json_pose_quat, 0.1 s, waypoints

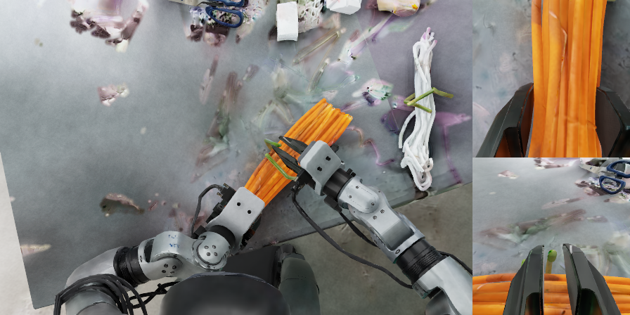R 300 -65 82, 58 75 -31, 80 -61 0, 13. L 199 -11 22, 55 -38 -74, -58 -82 -1, 42. Camera 148 3 853, 16 1 -99, 4 -100 0
{"right": {"position": [0.300, -0.065, 0.082], "rotation": [0.258, -0.726, -0.361, -0.526], "gripper": 0.013}, "left": {"position": [0.199, -0.011, 0.022], "rotation": [0.105, 0.889, -0.284, 0.344], "gripper": 0.042}}

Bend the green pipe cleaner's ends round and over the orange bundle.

{"right": {"position": [0.298, -0.062, 0.080], "rotation": [0.178, -0.825, -0.398, -0.359], "gripper": 0.014}, "left": {"position": [0.199, -0.012, 0.022], "rotation": [0.104, 0.888, -0.286, 0.345], "gripper": 0.000}}
